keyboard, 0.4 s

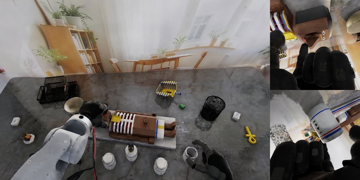R 220 654 232, -83 32 46, -49 0 -87, 61, tips -37 -109 221, -19 -185 210, -6 -114 116, 1 -118 100, 4 -112 83. L -145 596 359, 42 91 8, -19 0 98, 43, tips -26 141 199, -14 189 192, -14 134 98, -5 130 90, 3 129 80. Camera 711, -1 75 66, 100 2 0

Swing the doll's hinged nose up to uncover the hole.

R> a3 r43 w3 q1 l1 z3 L> a13 r18 w2 x1
